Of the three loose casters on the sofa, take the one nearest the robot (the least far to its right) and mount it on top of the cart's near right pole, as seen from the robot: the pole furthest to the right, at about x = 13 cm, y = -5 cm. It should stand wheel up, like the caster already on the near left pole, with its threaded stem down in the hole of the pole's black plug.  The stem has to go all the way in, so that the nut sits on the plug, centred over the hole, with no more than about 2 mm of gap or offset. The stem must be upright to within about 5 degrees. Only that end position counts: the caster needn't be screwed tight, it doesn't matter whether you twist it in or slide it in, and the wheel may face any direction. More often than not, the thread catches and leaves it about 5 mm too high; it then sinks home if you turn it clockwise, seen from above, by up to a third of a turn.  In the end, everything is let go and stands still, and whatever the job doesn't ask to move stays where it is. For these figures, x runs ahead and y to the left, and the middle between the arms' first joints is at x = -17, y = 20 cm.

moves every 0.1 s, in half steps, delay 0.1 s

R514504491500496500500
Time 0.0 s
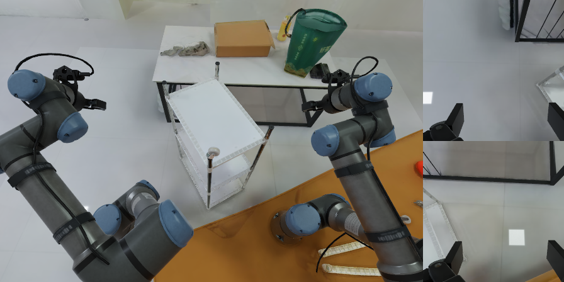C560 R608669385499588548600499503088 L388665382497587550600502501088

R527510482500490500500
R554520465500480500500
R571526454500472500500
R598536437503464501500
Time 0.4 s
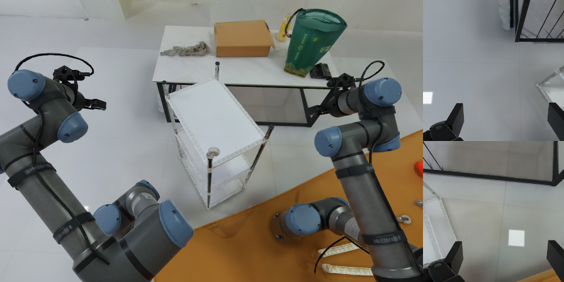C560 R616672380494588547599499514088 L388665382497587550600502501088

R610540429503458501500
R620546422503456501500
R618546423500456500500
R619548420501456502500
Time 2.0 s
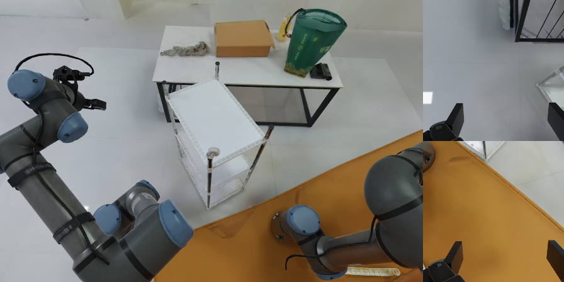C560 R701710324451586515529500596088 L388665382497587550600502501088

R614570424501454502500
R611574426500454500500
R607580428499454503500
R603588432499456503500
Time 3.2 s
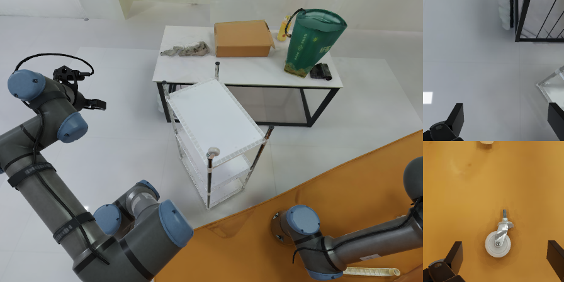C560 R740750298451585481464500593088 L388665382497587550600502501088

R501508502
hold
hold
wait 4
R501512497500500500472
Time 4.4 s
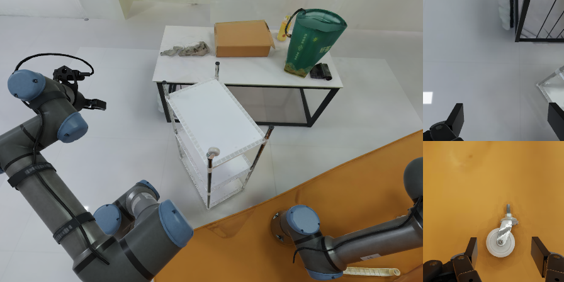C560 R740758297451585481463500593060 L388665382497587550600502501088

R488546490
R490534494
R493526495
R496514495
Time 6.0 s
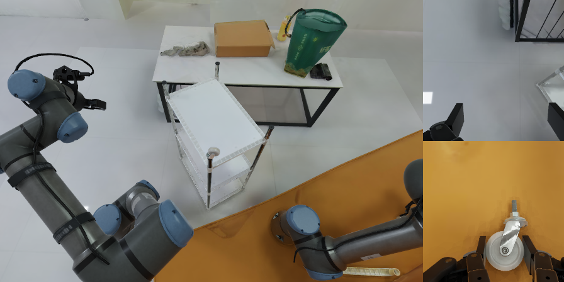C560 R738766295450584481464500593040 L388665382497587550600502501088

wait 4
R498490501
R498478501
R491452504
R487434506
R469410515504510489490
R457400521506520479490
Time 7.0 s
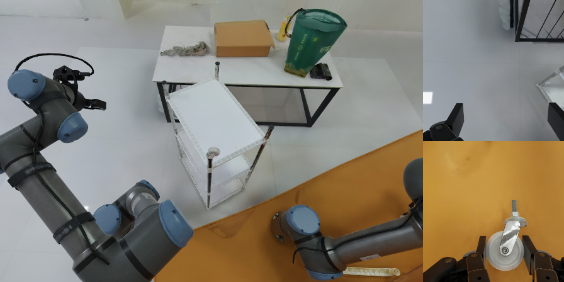C560 R736755296451585482465500594040 L388665382497587550600502501088

R432386529508530471490
R421382534508532470490
R406382539507534468490
R402388541505534469490
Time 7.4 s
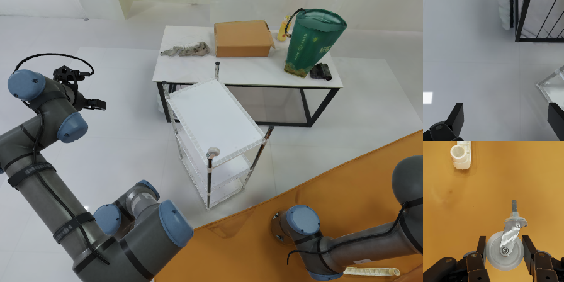C560 R722734301465594494484500599040 L388665382497587550600502501088

R396394542504532467490
R394396543502532468490
R389400543499532467490
R389404543498534468490
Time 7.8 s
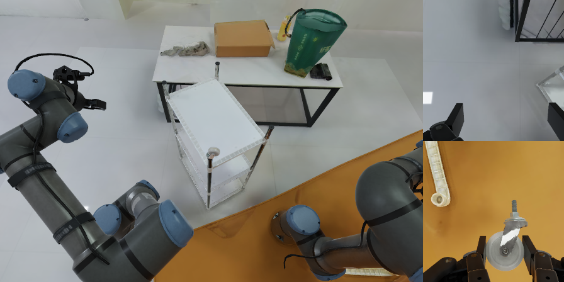C560 R703715309484599501505500600040 L388665382497587550600502501088

R387408542495534467490
R386410544495534467490
R382414542494532470490
R381416542492532470490
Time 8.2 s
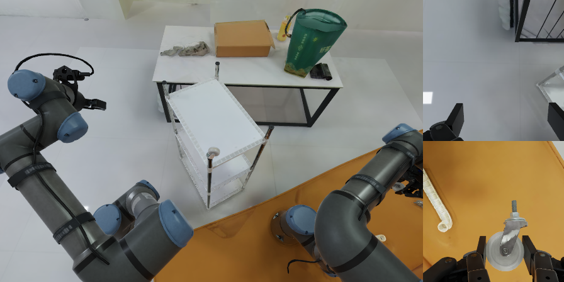C560 R683698316505600498526500597040 L388665382497587550600502501088

R379418543490532469490
R378420546487534469490
R378420546487534469490
R375422545486534471490
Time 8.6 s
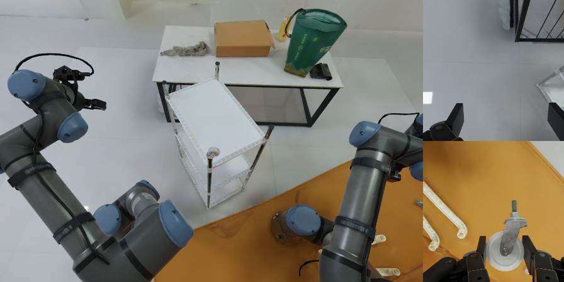C560 R660684324523597487546501589040 L388665382497587550600502501088

R373426546484532472490
R371428545482532473490
R372432547481532474490
R369434546481534476490
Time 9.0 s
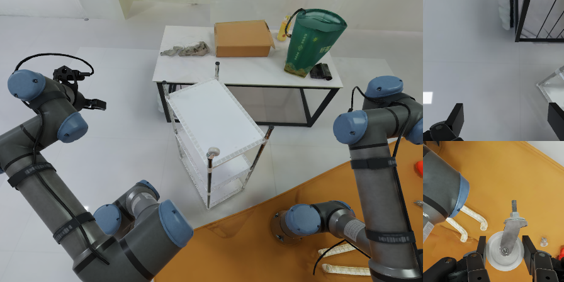C560 R637670332535589471563500578040 L388665382497587550600502501088

R367438547480534477490
R364440546478534477490
R363446547474532479490
R361450548475532481490
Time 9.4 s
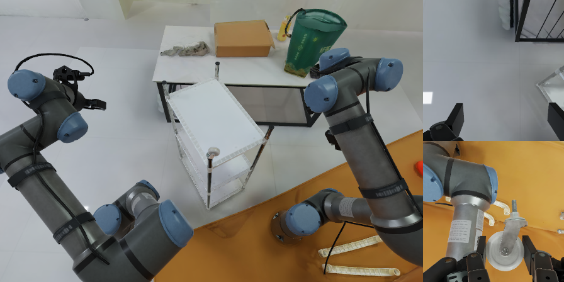C560 R613659341539578452578500562040 L388665382497587550600502501088

R358456547473532482490
R356458548473534482490
R355468548471534485490
R354476551471534485490
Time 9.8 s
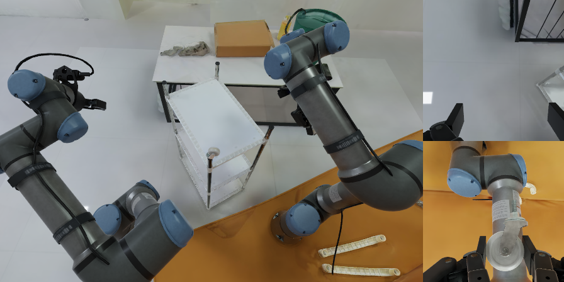C560 R587651350534564431589500545040 L388665382497587550600502501088

R366490545472530489490
R380498541475526490490
R406508530484516494490
R422512527492510497490
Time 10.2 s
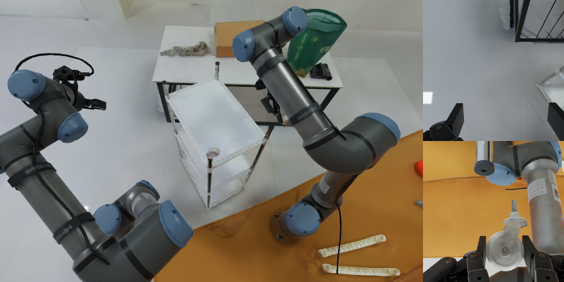C560 R565651357525550417596500529040 L388665382497587550600502501088

R450512516
R466510512
R484506503
R492502502
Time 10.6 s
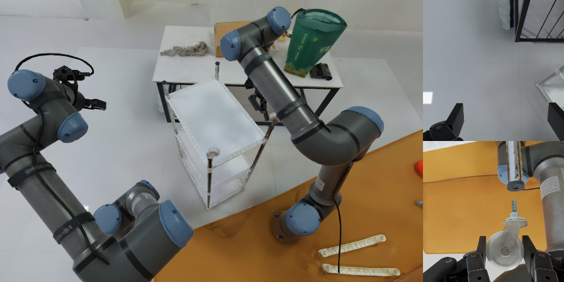C560 R558652360524550416596500528040 L388665382497587550600502501088

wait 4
R503504501
R507508501
R511510504499500498490
R510506502
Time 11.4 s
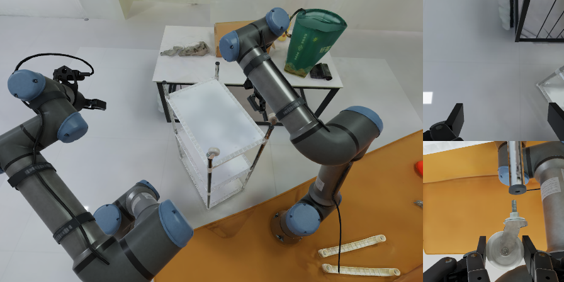C560 R559653360524549416596500528040 L388665382497587550600502501088

R505506502
R503510501
R503508501
R502508499
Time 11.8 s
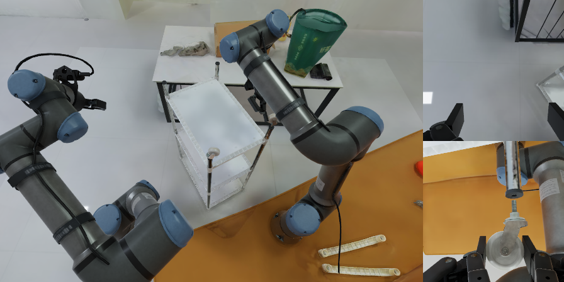C560 R559655360524549416596499528040 L388665382497587550600502501088

R502506499
R502508499
R500506500
R502506499
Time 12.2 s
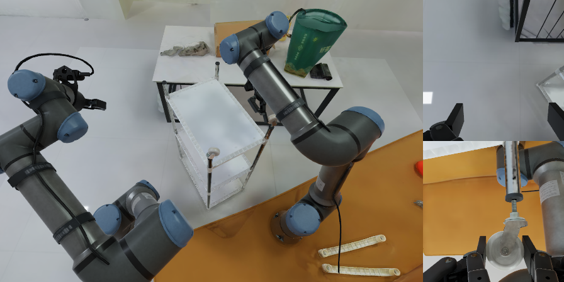C560 R559656360524549416596499528040 L388665382497587550600502501088

R502506499
R502506499
R500506500
R500506500
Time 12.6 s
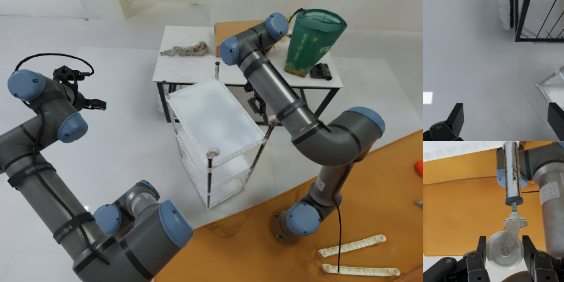C560 R559657360524549416596499528040 L388665382497587550600502501088

R500506500
R502504499
R502504499
R502506499
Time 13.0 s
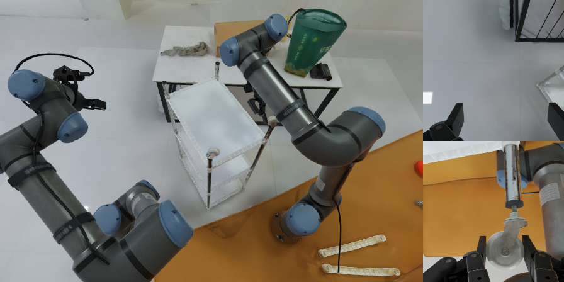C560 R559658360524549416596499528040 L388665382497587550600502501088

R500506500
R500506500
hold
hold
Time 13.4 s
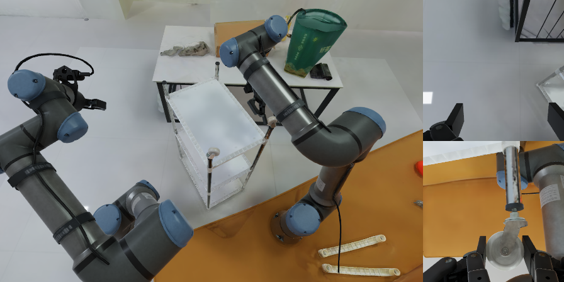C560 R559659360524549416596499528040 L388665382497587550600502501088

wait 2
R500502500
R500504500
hold
R500502500498504501490
R499502503498508501490
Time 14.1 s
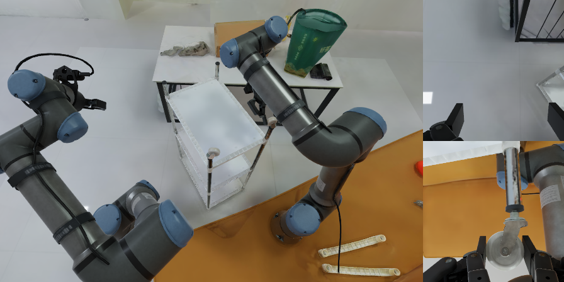C560 R559659360524549416596499527040 L388665382497587550600502501088

R497504504500518500490
R497504504500522500490
R497504504501530502490
R498502505501532502490
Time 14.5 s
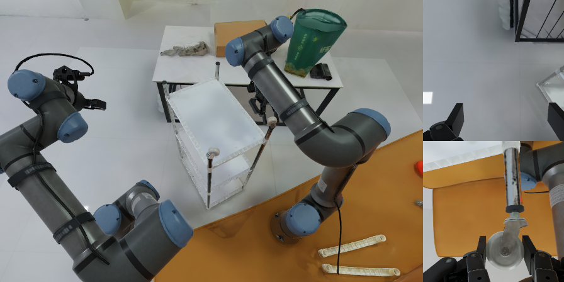C560 R559659360513549414599500515040 L388665382497587550600502501088

R496502506500536500490
R496502506500536500490
R497502504500532500490
R497502504500528500490
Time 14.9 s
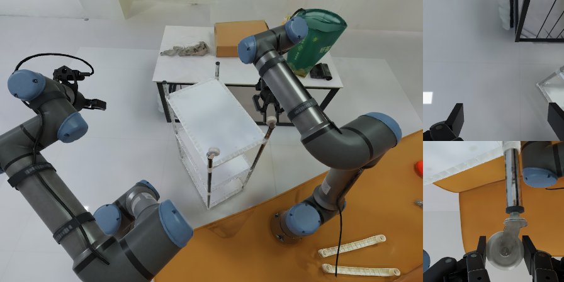C560 R559659361493549413600500492040 L388665382497587550600502501088

R499500503500516500490
R499500503500506500490
hold
hold
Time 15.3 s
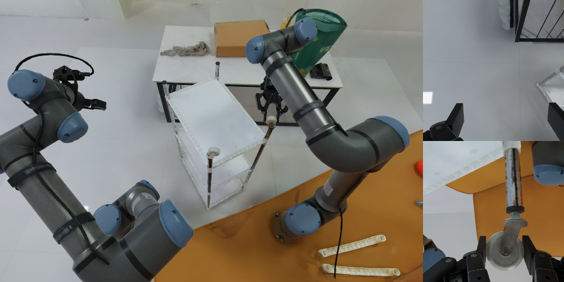C560 R558659361488549414599500486040 L388665382497587550600502501088

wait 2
R501502502500500500540
R501500502500500500540
R499500503500500500540
R501500502500500500539
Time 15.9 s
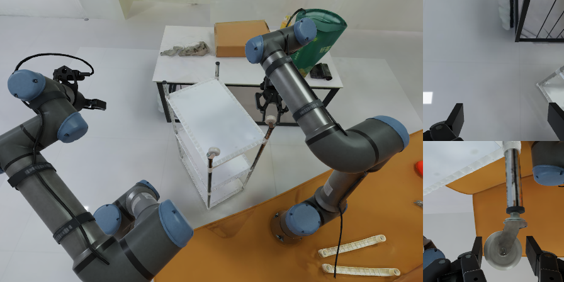C560 R558659362488549414599500486062 L388665382497587550600502501088

R503490510500500500526
R503478516500500500513
R506454535
R509440547
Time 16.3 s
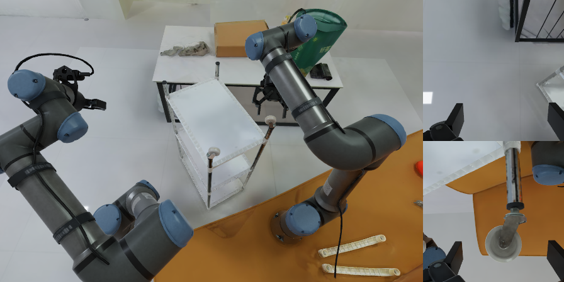C560 R558656364488549414599500486088 L388665382497587550600502501088

R509438551
R508446545
R505470524
R503486512
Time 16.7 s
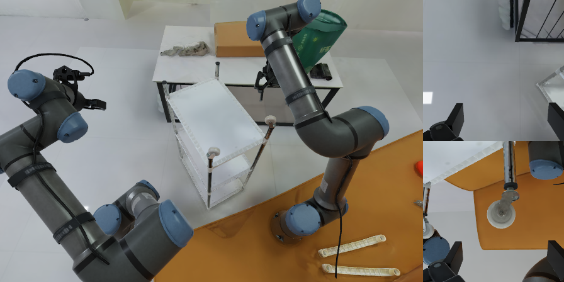C560 R560646373488549414599500486088 L388665382497587550600502501088

hold
hold
hold
hold
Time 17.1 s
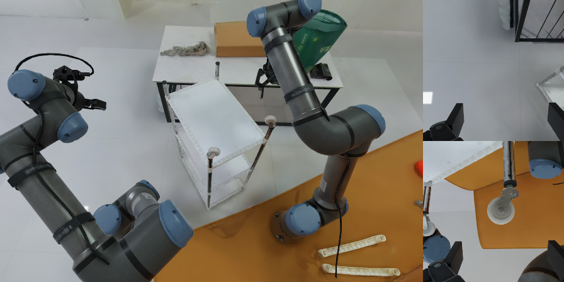C560 R560646373488549414599500486088 L388665382497587550600502501088

hold
hold
hold
hold
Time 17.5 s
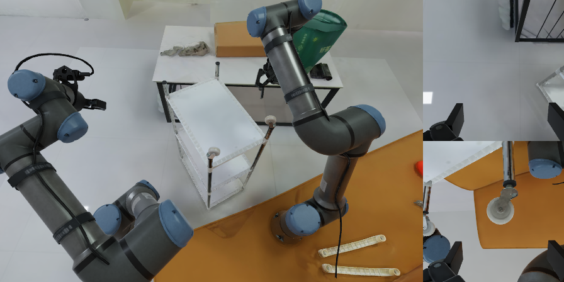C560 R560646373488549414599500486088 L388665382497587550600502501088

hold
hold
hold
hold
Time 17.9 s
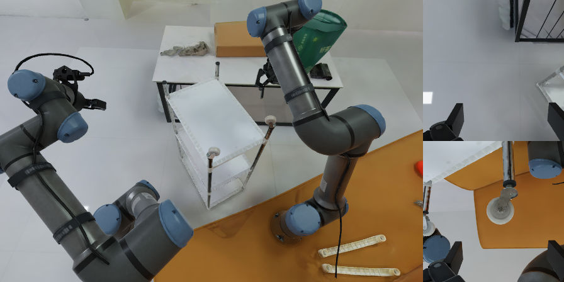C560 R560646373488549414599500486088 L388665382497587550600502501088

hold
hold
hold
hold
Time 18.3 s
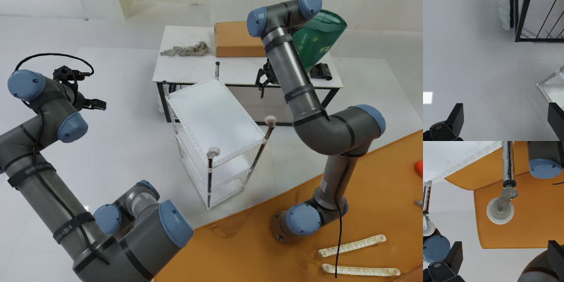C560 R560646373488549414599500486088 L388665382497587550600502501088

done
